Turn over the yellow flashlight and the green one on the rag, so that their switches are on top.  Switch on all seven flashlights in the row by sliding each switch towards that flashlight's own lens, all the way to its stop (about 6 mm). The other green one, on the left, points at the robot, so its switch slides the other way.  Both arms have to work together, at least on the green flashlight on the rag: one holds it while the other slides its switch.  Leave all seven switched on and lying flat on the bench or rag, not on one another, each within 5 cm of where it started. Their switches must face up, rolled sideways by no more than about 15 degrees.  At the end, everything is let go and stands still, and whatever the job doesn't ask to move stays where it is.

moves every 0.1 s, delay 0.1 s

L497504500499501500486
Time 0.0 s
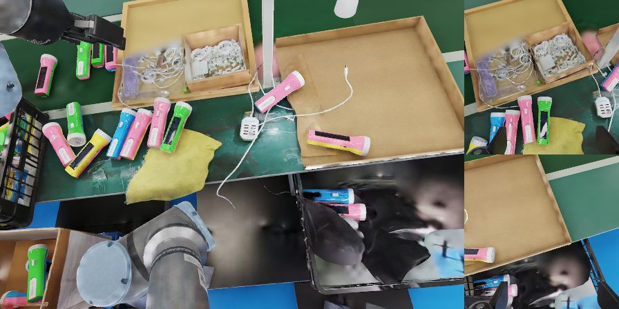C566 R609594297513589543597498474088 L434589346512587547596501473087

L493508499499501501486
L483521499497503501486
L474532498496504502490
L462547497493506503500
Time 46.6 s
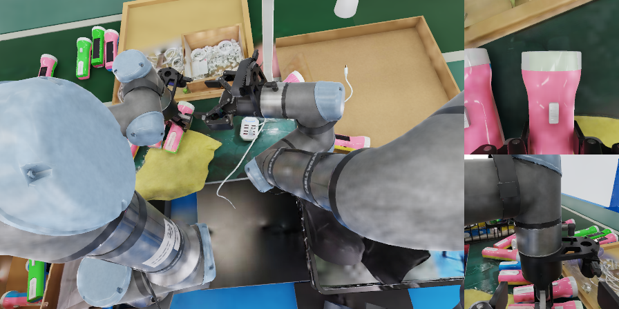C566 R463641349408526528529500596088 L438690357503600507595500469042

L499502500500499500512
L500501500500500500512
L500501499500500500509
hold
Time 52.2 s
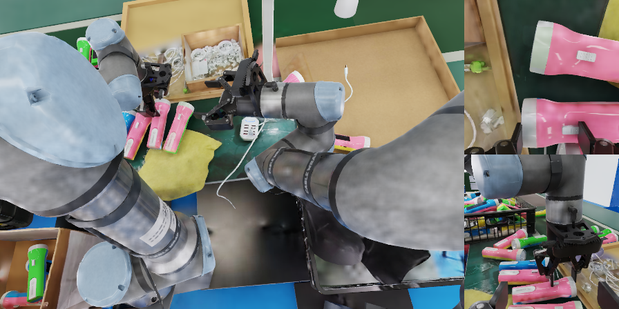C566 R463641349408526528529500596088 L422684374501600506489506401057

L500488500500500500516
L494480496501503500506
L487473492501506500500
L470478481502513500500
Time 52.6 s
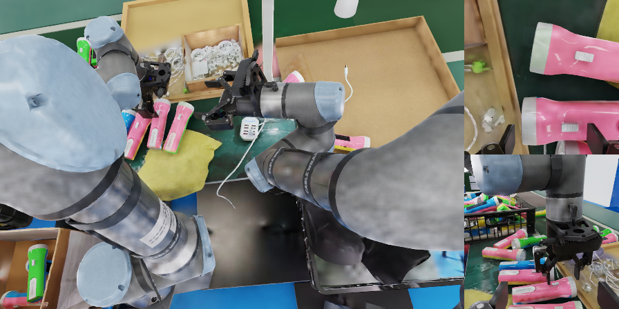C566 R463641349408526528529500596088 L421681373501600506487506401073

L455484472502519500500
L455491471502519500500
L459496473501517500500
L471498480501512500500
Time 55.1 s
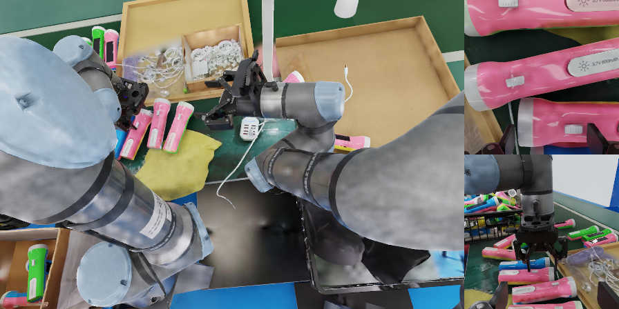C566 R463641349408526528529500596088 L407684365502600507467508406073

hold
hold
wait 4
L500499500500500500480
L500499500500500500480
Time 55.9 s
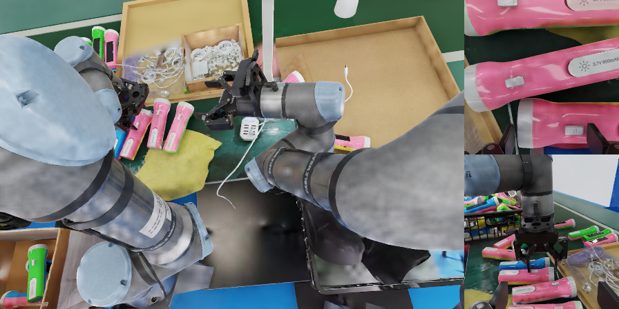C566 R463641349408526528529500596088 L407684365502600507467507406073

L500499500500500500480
hold
L500499500500500500493
hold
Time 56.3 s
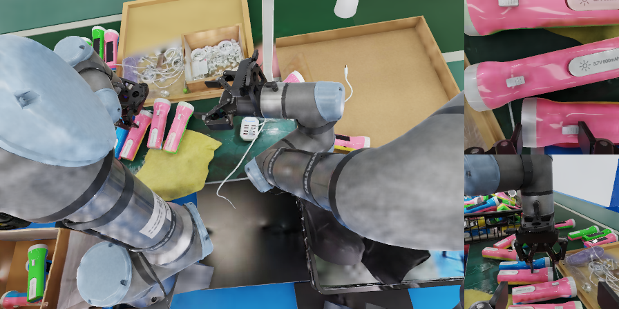C566 R463641349408526528529500596088 L407684365502600507467508406057

hold
L501500500500500500516
L500500500500500500516
L500492500500500500516
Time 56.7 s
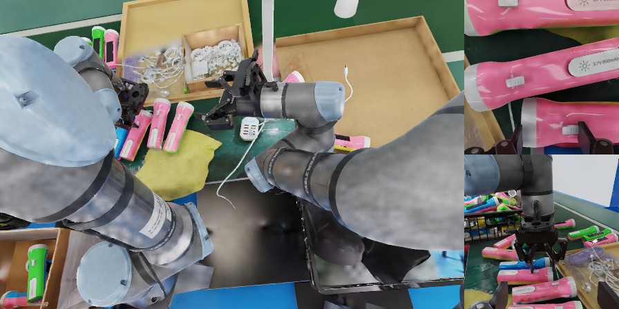C566 R463641349408526528529500596088 L407684365502600507467508406057

L500484500500500500516
L485479502498499495506
L470476503496497490500
L459482504494496486500
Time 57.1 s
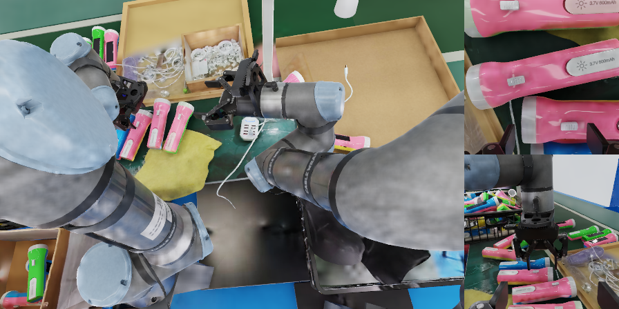C566 R463641349408526528529500596088 L406680365504600506468507406073

L453488504493495484500
L463494503495496487500
L474497502497497491500
L485499502498498495500
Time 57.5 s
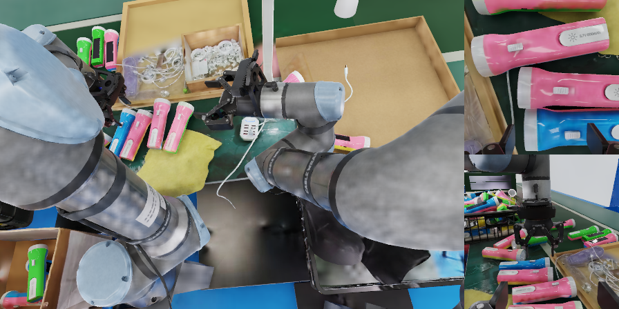C566 R463641349408526528529500596088 L396678365516599501472505404073

L492500501
L496500501
L498500501
hold
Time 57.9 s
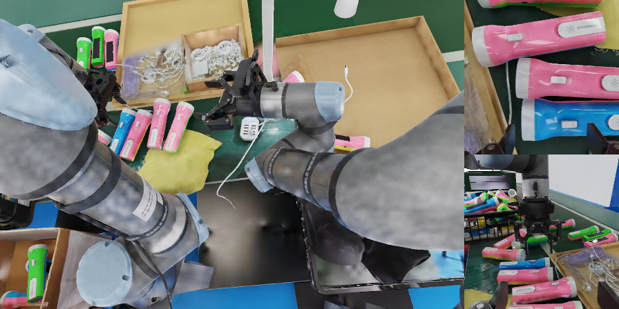C566 R463641349408526528529500596088 L394677366518598500473505404073

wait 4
L500505500501500501500
L500510501502499502500
L501516500502499502500
L501520500502499502500
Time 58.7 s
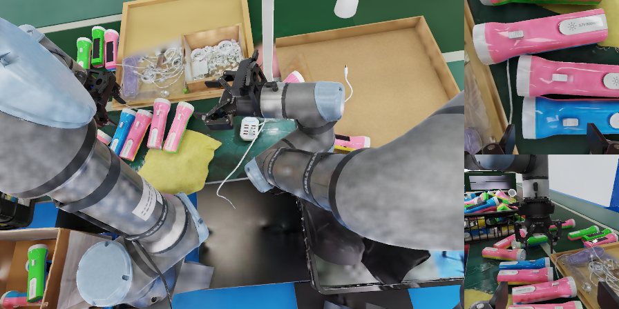C566 R463641349408526528529500596088 L394679366517599501473506404073

L501519500
L501516500
L501511499
L501507499
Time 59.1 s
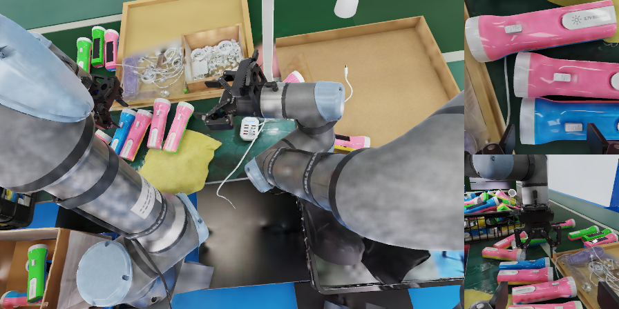C566 R463641349408526528529500596088 L394683366516599503474507404073

L501504499
L501502499
hold
hold
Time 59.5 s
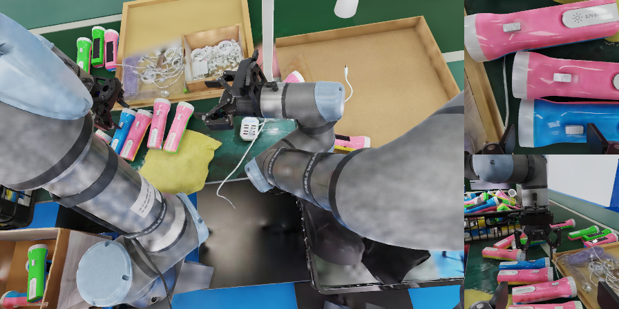C566 R463641349408526528529500596088 L394684366516599503474507404073

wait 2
L500500500500500500480
L500499500500500500480
L499499500500500500480
L499499500
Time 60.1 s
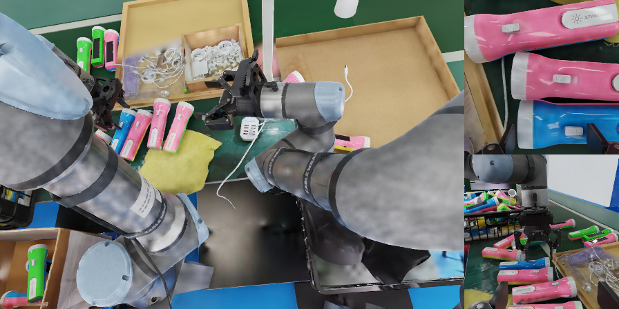C566 R463641349408526528529500596088 L394684366516599503474507404060

L499499500500500500493
L500498500
hold
hold
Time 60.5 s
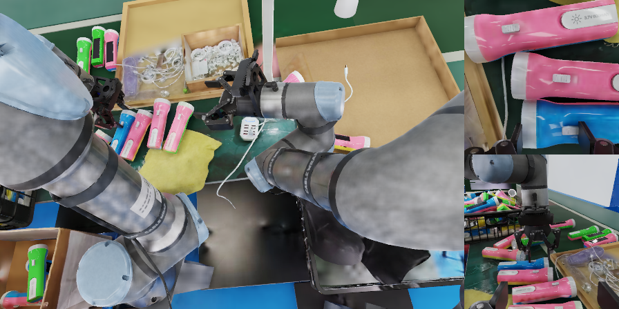C566 R463641349408526528529500596088 L394683366516599502474507404058

L499498500
L499498501
hold
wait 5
L500501499500500500516
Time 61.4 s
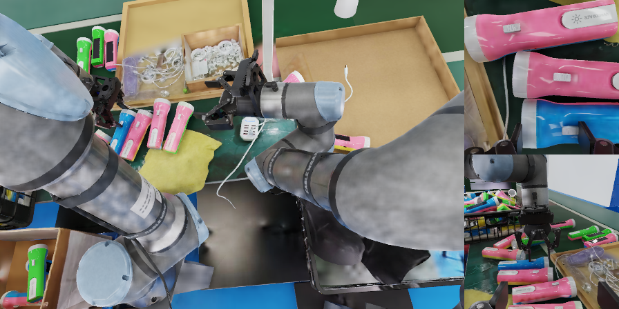C566 R463641349408526528529500596088 L394683366516599503474507404058

L500500499500500500516
L500493499500500500516
L501486499500500500516
L487480497498494501506
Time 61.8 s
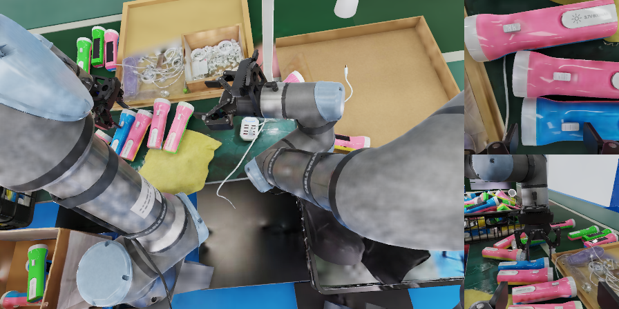C566 R463641349408526528529500596088 L394682366516599503474507404074

L473476495497489503500
L449481490494479505500
L429487485492471507500
L415493482490465508500
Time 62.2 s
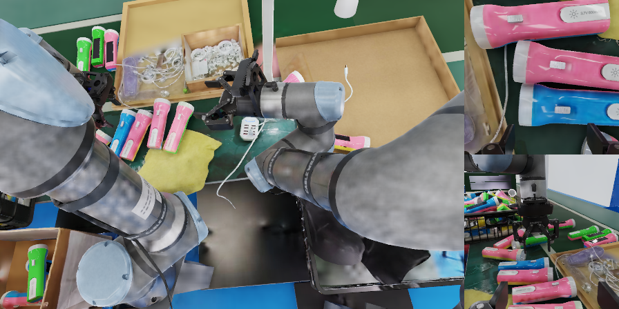C566 R463641349408526528529500596088 L386677365513599501484503401073

L407498480489461509500
L411501481490462508500
L417502482490465508500
L434502485492472506500
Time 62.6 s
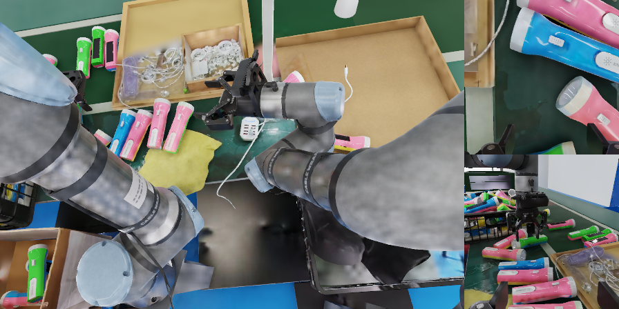C566 R463641349408526528529500596088 L365677361506600496516495401073

L450502488494479505500
L468501492496486503500
L481501495498492502500
L490501498499496501500
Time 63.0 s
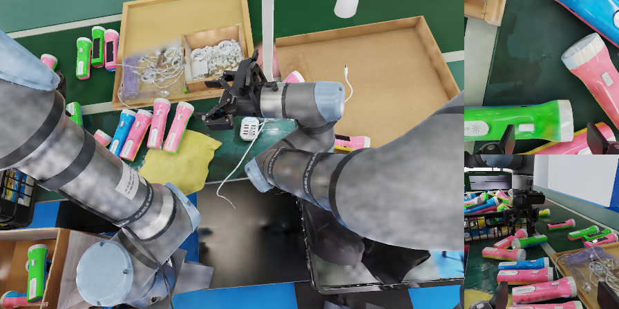C566 R463641349408526528529500596088 L353677358503600492532492406073

L495501499
L498501500
hold
hold
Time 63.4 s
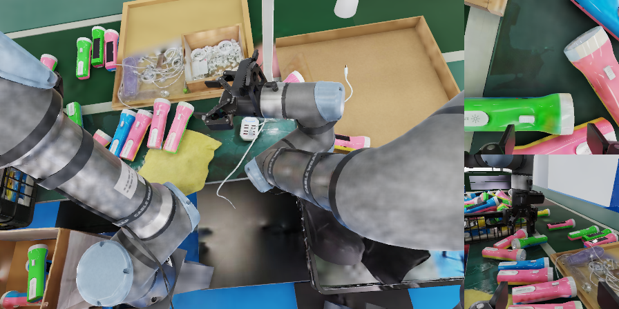C566 R463641349408526528529500596088 L352677358503600492534491406073

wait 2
L500505500
L499510500499500499500
L499517500
L500522500
L500521500
L500519500
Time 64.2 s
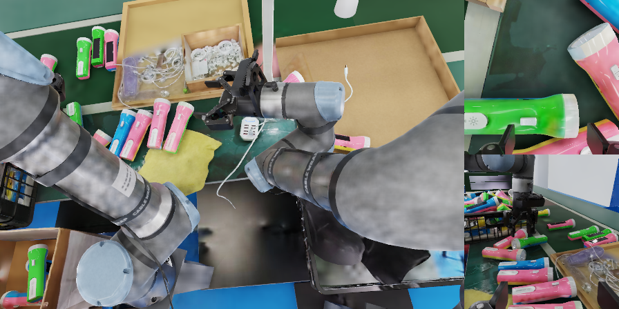C566 R463641349408526528529500596088 L352681358503600491534491406073

L501513499
L501508499
L501505499
L501502499
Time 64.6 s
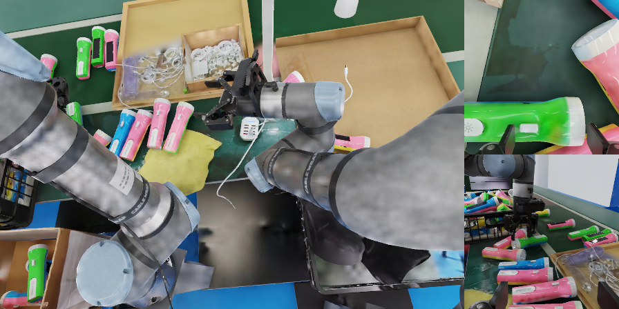C566 R463641349408526528529500596088 L352684358503600491534490406073

hold
hold
hold
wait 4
L500498500500500500480
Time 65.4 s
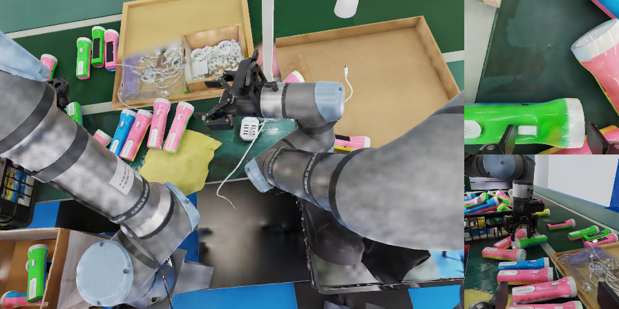C566 R463641349408526528529500596088 L352684358504600491534490406073

L500498500500500500480
L500498500500500500480
hold
L499499501500500501493
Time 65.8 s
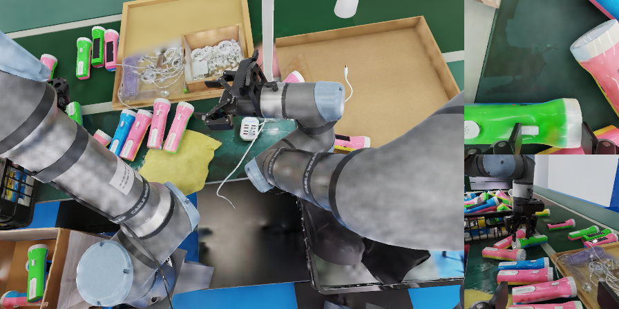C566 R463641349408526528529500596088 L352684358504599491534490406058

L500498500
hold
hold
hold
hold
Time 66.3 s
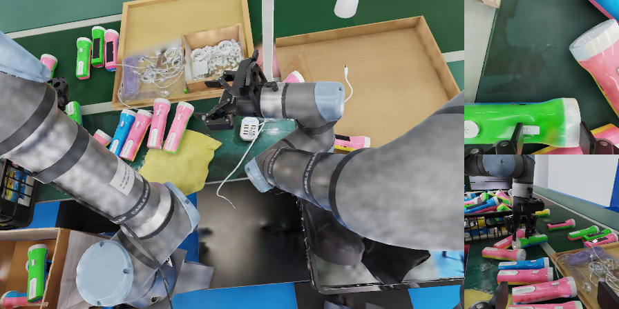C566 R463641349408526528529500596088 L352683358503600491534490406057

hold
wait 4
L500500500500500499516
L500500500500500499516
L500494500500500499516
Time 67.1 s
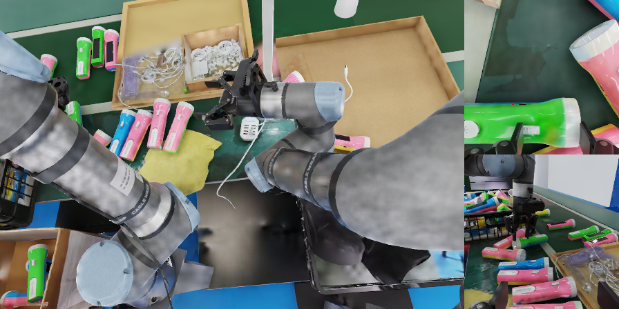C566 R463641349408526528529500596088 L352683358503600491534490406057

L499488500500500500516
L491481501502496501506
L484475502504493502500
L465479504509484505500
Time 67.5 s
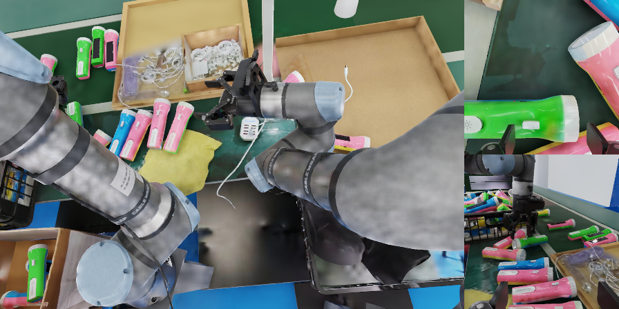C566 R463641349408526528529500596088 L351680358503600491535491407073

L448486505513476507500
L446492506513475507500
L450496505512477507500
L465499503508484505500
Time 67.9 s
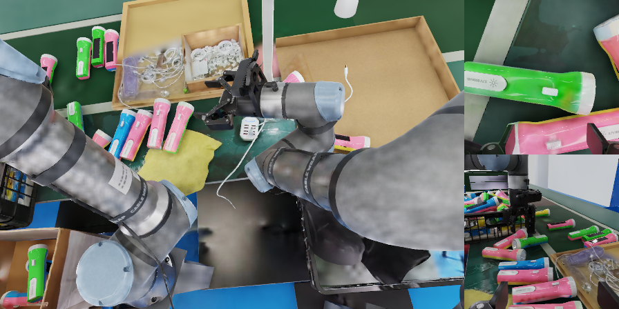C566 R463641349408526528529500596088 L340677359499600501551502414073

L478501501505490503500
L488501500503495501500
L494501500501497501500
L497501500
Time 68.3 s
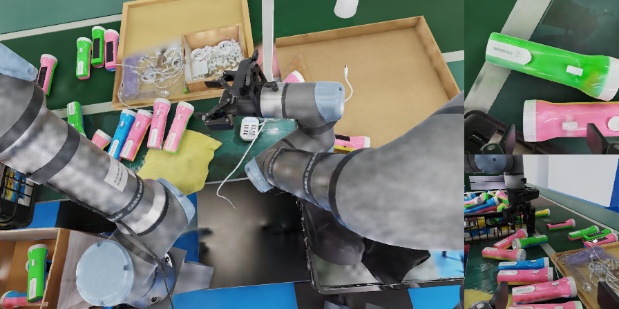C566 R463641349408526528529500596088 L335677360496600506558507419073

hold
hold
hold
hold
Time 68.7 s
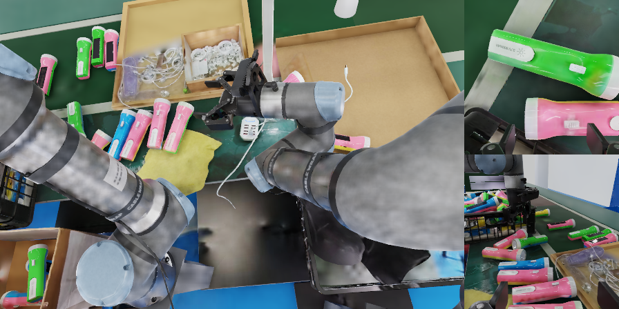C566 R463641349408526528529500596088 L334677360495600505559507419073

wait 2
L501505499
L501510498
L500516498
L500520498
L499519498
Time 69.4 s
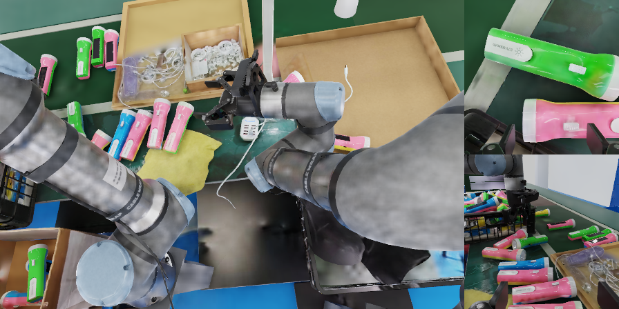C566 R463641349408526528529500596088 L335679360495600505559507419073

L499516499
L499511499
L500507499
L500504499
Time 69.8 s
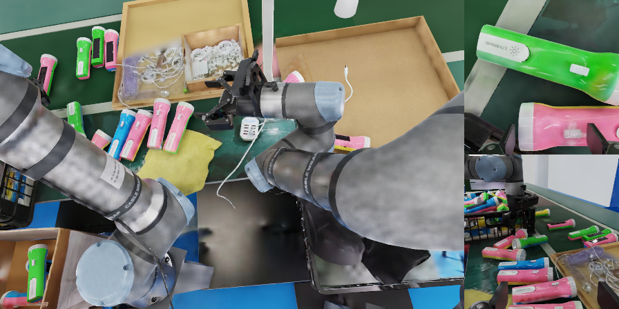C566 R463641349408526528529500596088 L334683359495600505559507419073

L500502500
hold
hold
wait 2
L499499500501500500480
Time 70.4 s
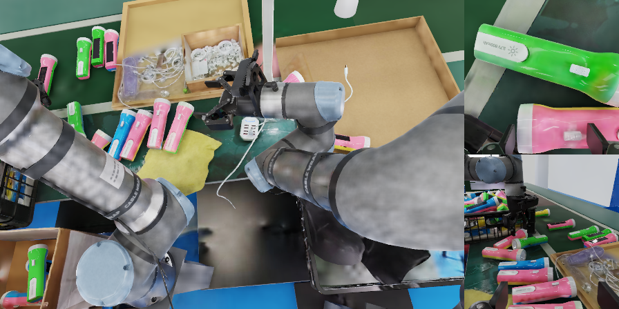C566 R463641349408526528529500596088 L335684359495600505559507419073

L499499500501500500480
L499499500501500500480
hold
L501499499500500500493
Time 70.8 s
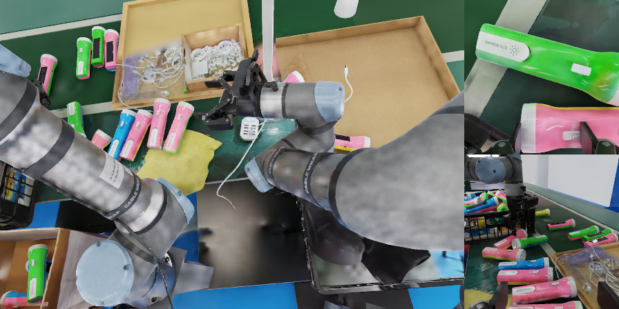C566 R463641349408526528529500596088 L334684359496600506559508419057

hold
hold
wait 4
L500500500500500500516
L500500501500500500516
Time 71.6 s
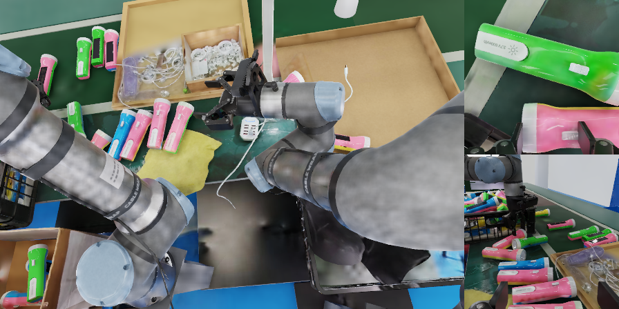C566 R463641349408526528529500596088 L334683359495600506559507419057

L500491501500500500516
L500483501500500500516
L506461498500500500506
L512442496
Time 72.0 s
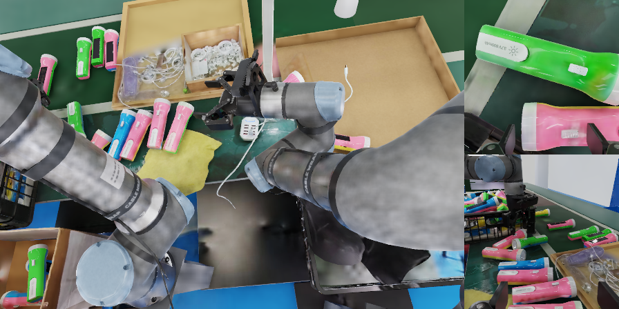C566 R463641349408526528529500596088 L335681359496600506559507419073

L522423493500500500514
L529410491500500500514
L532409490500500500514
L532412490500500500514
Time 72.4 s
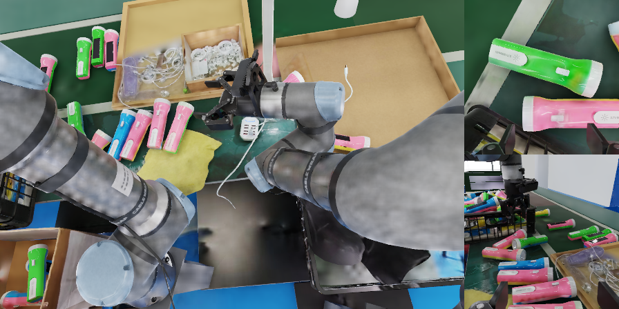C566 R463641349408526528529500596088 L340663357496600506559507419085

L527429491
L521445493
L514464495
L508479497
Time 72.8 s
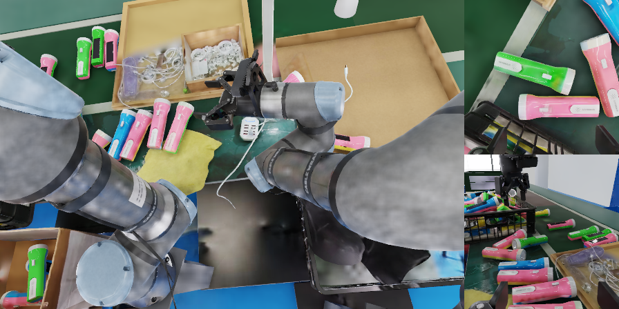C566 R463641349408526528529500596088 L346646355496600506559507419087

L504489499
L502494500
L500497500
hold
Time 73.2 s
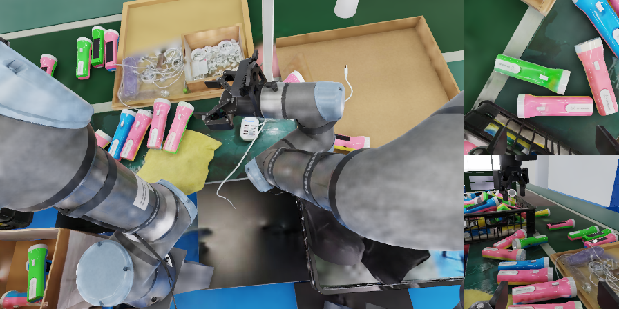C566 R463641349408526528529500596088 L347644355496600506559507419087

hold
hold
hold
hold
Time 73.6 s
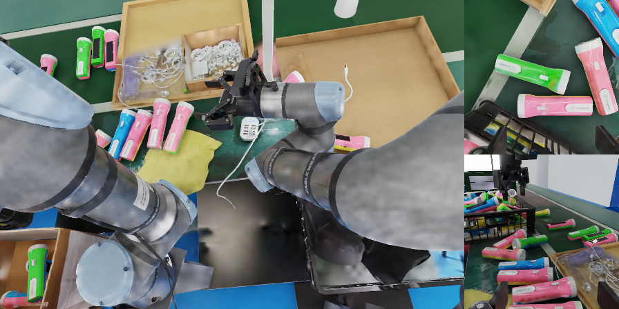C566 R463641349408526528529500596088 L347643355496600506559507419087

hold
hold
hold
hold
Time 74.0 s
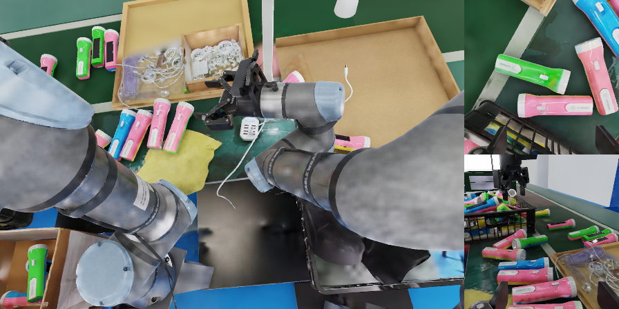C566 R463641349408526528529500596088 L347643355496600506559507419087

hold
hold
hold
hold
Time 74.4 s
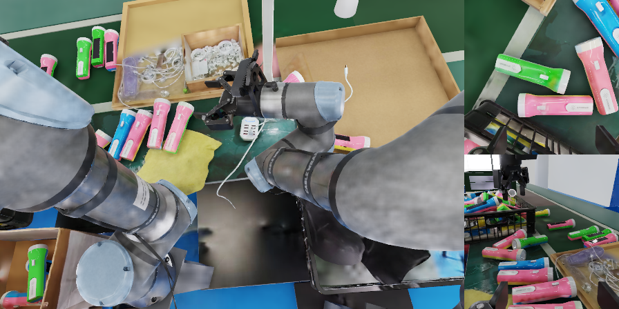C566 R463641349408526528529500596088 L347643355496600506559507419087

hold
hold
hold
hold
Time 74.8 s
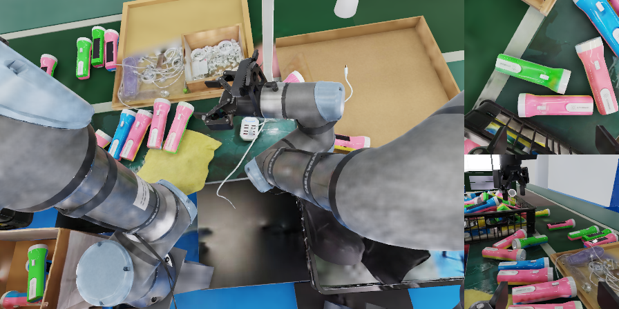C566 R463641349408526528529500596088 L347643355496600506559507419087

done
